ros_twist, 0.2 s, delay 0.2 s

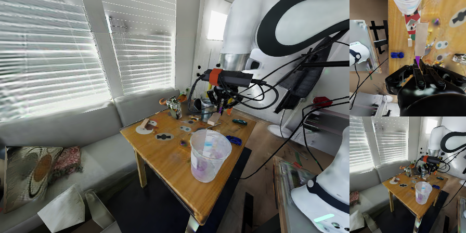R 457 61 141, -1 -3 -100, 100 -3 -1, 13. Camera 392 505 371, 47 -70 -54, -83 -56 1

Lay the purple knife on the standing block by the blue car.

twist: {linear: {x: -0.008, y: -0.001, z: -0.031}, angular: {x: 0.00, y: 0.00, z: 0.02}}
gripper: {position: 0.000}
